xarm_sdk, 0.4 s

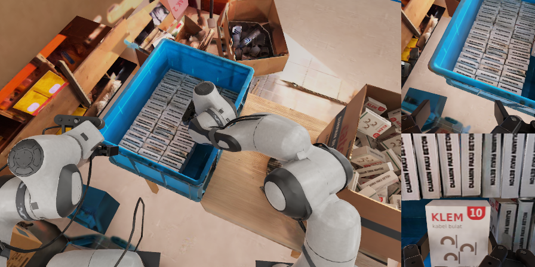R 579 13 99, 3 -9 -100, 94 -34 6, 76. L 348 364 391, 47 0 -88, -1 -100 -1, 88. Camera 21 27 1152, 47 2 -88, 7 -100 1
right.set_servo_cartesian([579.4, 13.2, 98.6, 176.7, 4.6, 69.9])
right.set_gripper_position(730)
left.set_servo_cartesian([348.1, 363.9, 390.9, -179.4, -28.1, -0.7])
left.set_gripper_position(850)

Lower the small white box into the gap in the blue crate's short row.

right.set_servo_cartesian([581.0, 9.9, 58.4, 176.2, 4.9, 69.8])
right.set_gripper_position(342)
